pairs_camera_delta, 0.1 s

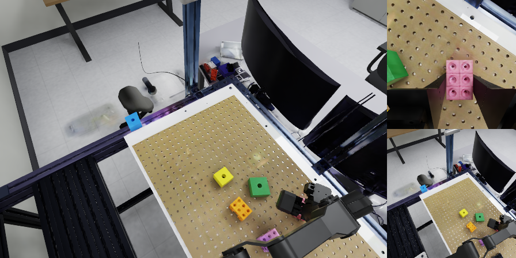R 357 263 691, 15 22 97, 91 36 -22, 36. Camera 754, 0 -51 -86

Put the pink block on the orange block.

position x=+0 y=-6 z=-9 rotation rx=+0.0 ry=+0.1 rz=+0.0 grip=-36
